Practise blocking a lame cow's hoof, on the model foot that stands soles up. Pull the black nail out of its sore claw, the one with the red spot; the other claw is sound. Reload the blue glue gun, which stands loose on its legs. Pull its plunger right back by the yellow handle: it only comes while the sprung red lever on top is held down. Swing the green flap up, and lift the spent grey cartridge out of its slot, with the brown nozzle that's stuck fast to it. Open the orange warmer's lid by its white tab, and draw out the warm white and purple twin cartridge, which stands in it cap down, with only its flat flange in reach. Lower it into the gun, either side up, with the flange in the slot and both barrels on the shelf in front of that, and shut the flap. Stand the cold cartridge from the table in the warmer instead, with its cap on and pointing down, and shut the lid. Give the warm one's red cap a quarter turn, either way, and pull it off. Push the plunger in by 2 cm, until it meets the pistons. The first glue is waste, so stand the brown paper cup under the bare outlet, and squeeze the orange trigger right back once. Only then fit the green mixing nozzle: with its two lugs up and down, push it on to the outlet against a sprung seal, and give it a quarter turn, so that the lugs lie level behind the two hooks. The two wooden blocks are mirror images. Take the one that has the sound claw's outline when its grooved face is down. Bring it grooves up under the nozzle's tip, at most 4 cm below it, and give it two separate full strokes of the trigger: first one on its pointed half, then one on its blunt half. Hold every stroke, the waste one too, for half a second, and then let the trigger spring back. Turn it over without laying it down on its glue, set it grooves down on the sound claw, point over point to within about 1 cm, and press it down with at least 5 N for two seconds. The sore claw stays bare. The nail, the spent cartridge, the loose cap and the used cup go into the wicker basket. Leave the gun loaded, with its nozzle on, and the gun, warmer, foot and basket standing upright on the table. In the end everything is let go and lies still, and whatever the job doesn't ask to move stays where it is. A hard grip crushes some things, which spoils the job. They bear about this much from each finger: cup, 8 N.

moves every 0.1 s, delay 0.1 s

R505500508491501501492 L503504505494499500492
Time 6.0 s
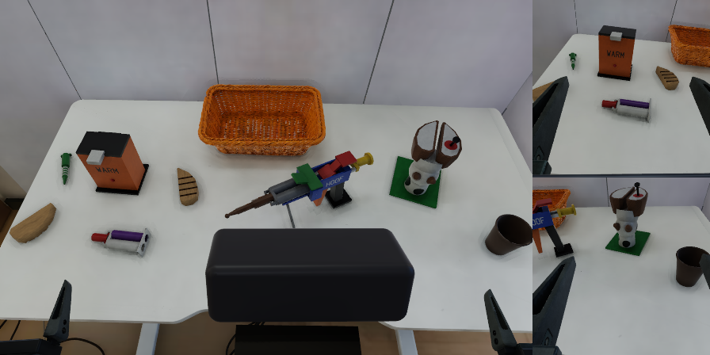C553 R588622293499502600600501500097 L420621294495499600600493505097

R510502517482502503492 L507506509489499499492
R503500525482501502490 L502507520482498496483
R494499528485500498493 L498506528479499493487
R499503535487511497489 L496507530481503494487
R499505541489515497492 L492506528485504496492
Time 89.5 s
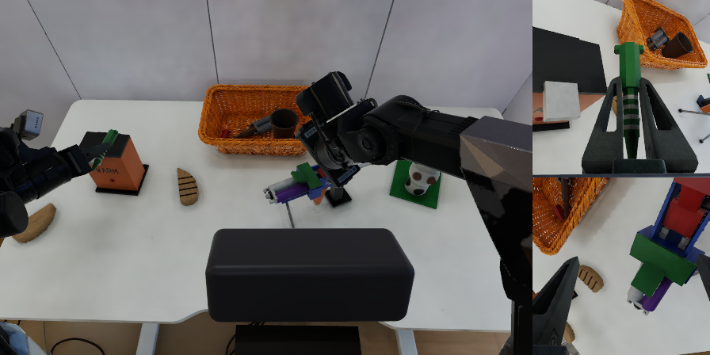C553 R522632355482584551551552432091 L430631363559530575572439468015

R503511481492515514500 L561515478487526482490
R502506490496507507500 L560515478486526482490
R501501497 L560514478485527483490
L561516479484527485490
L562516480483526487490
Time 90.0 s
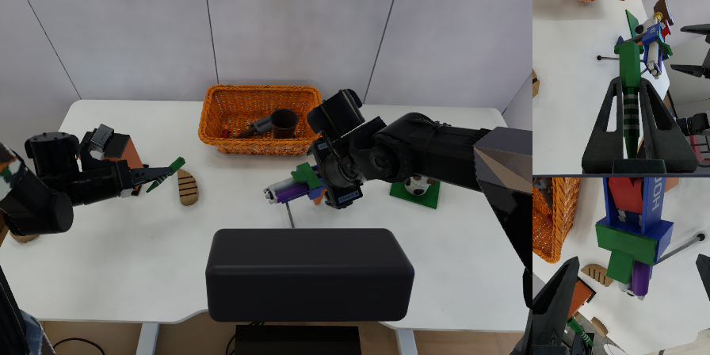C553 R523635350478586547536551422091 L460638353592519533531412464015

L561516480483525490490
L559514479484525492490
L547510482487521494490
L537509485489516497490
L519505492494509499490
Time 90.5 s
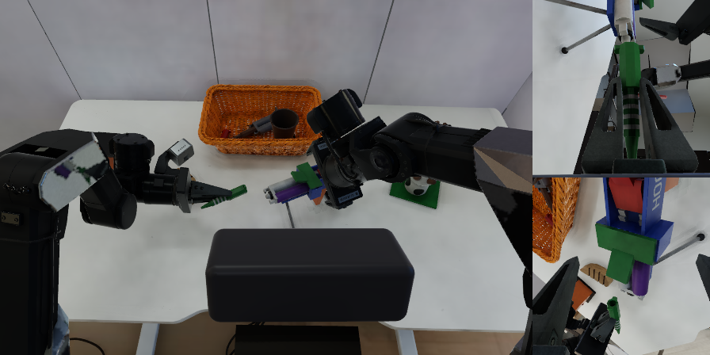C553 R523635350478586547536551422091 L486644344599509493508402483015

L506501497499503499490
hold
hold
hold
hold
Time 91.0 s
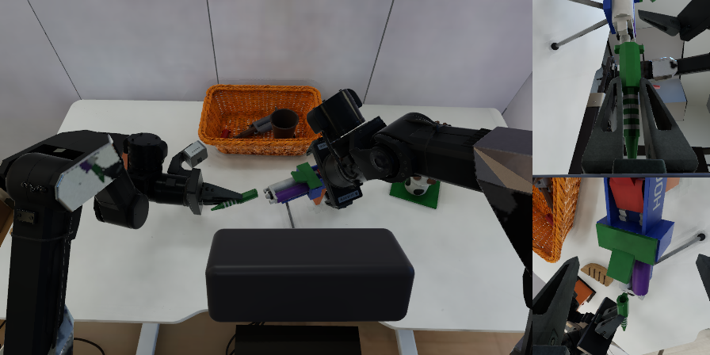C553 R523635350478586547536552422091 L488644344599509490507402483015

hold
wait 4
R498508504
R495515509
R494523511
R494528511
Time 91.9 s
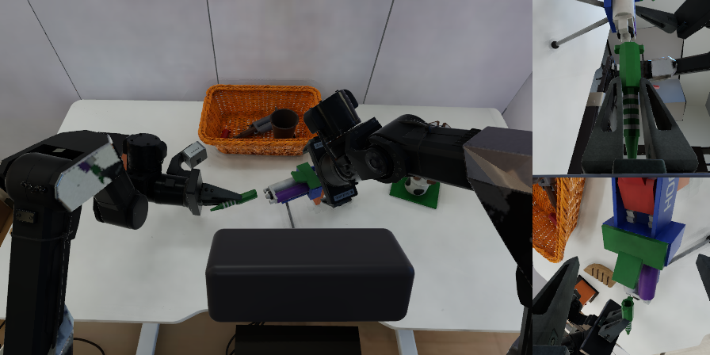C553 R521638353477585548536553423091 L487644343599508490507402483015

R496525510
R497522509
R499513505499501499472
R501506502499501499472
R501502500500501500484
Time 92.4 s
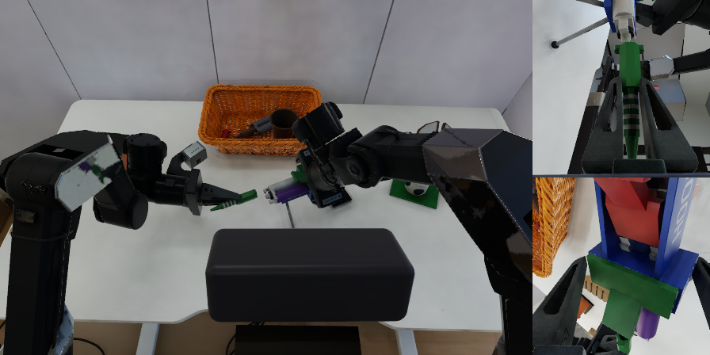C553 R519647356478586546536551422073 L487644343599508490507402483015

R501500500500501500491
R500500501500501500491
R500500500500501500491
hold
hold
hold
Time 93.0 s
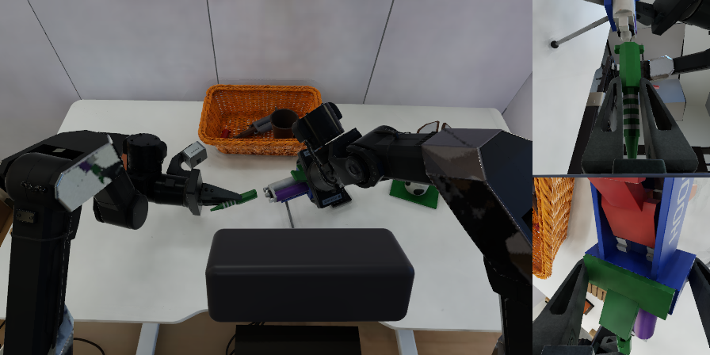C553 R519647356478586547535552422073 L487644343599508490507402483015

hold
L506502497498500500490
L511503494495499499490
L513504496497500499490
L513504499
L512501503
L512499505
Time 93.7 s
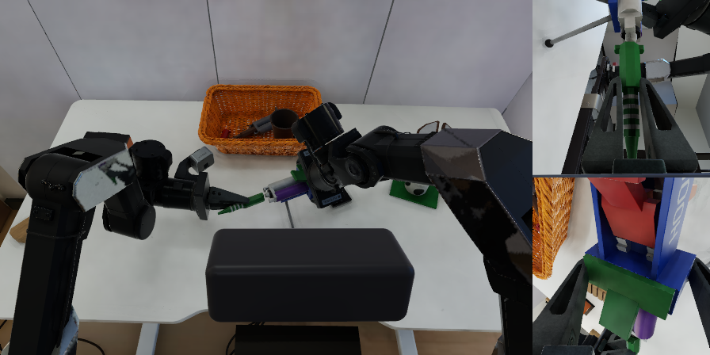C553 R519647356478586547535552422073 L492645343599507490506401489015

L511499505
L511500505
L507500503
L505499502
L504499501
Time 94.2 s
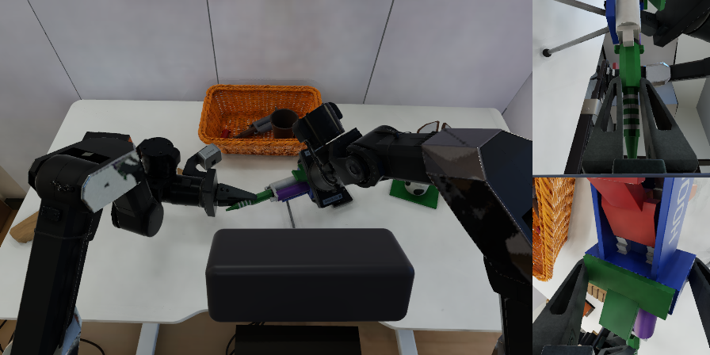C553 R520647357479586547535552422073 L494645344599507490505401488015

L504499501
L504499501
L504499501
L503499500
hold
hold
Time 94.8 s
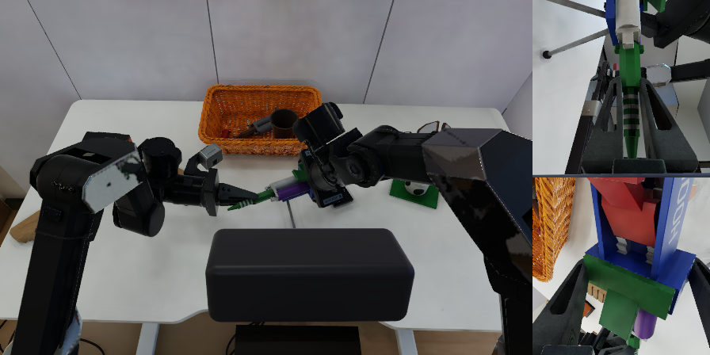C553 R520647357479586547535552422073 L495645344599507490506401488015

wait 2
L501500500508500504490
L501500501516500507490
L501499500518499510490
L501498500524499512490
L501498500526499513490
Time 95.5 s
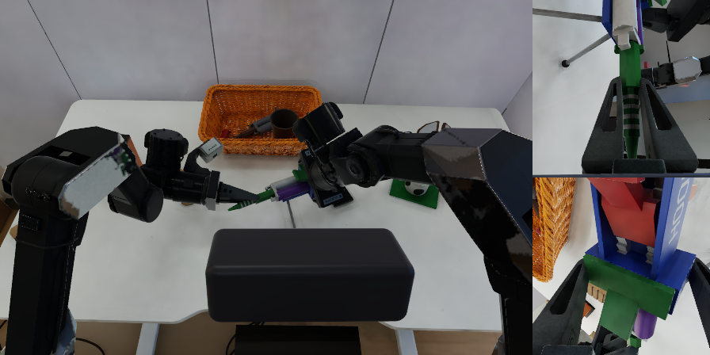C553 R520647357479586547535552422073 L495645344597522495518411458015

L501497500527499512490
L501498500527500512490
L501498499527500512490
L500498499528500512490
L500498499528500512490
